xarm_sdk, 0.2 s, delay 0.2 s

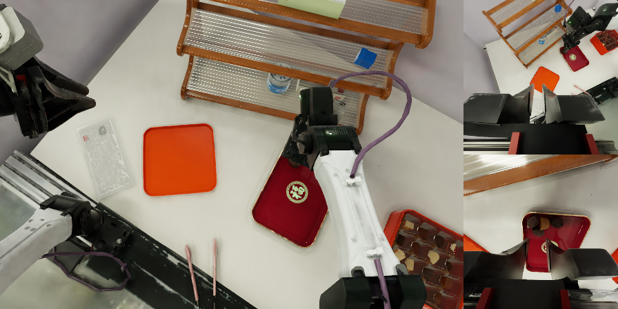R 407 -43 61, 33 5 -94, 13 -99 -1, 36. L 207 283 372, 80 -36 -48, -40 -92 1, 20. Camera 150 -1 762, 24 14 -96, 53 -85 1
right.set_servo_cartesian([407.2, -42.9, 60.8, -179.6, -19.7, 7.4])
right.set_gripper_position(358)
left.set_servo_cartesian([207.3, 282.9, 372.3, 178.8, -61.5, -22.7])
left.set_gripper_position(197)

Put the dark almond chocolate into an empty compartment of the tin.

right.set_servo_cartesian([407.9, -40.7, 63.8, -180.6, -20.7, 6.7])
right.set_gripper_position(353)
left.set_servo_cartesian([207.3, 282.9, 372.3, 178.7, -61.5, -22.6])
left.set_gripper_position(195)
